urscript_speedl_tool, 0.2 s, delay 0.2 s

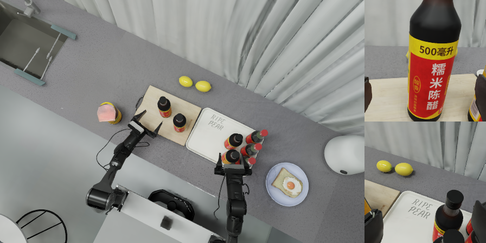R 201 1076 86, 3 46 89, 100 -1 -3, 79. L -148 1278 292, 60 18 78, 80 -2 -60, 98. Camera 1418, 0 98 21, 100 0 0

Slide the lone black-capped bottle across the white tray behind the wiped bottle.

speedl(in_tool([-0.028, 0.069, 0.126, -0.12, -0.39, 0.05]), a=5) # right
rq_move(49) # right
speedl(in_tool([0.000, 0.000, 0.000, 0.00, 0.00, 0.00]), a=5) # left
rq_move(0) # left
